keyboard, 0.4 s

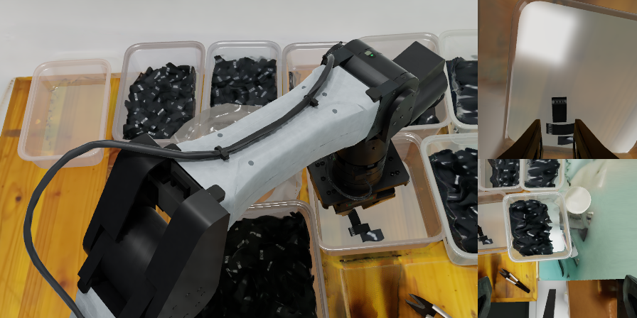R 318 404 262, 0 89 46, 100 1 -2, 98. L 91 663 340, 2 100 2, 96 -3 26, 25. Camera 703, -7 85 53, 100 8 0

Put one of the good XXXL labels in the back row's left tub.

L> f12 k1 j1
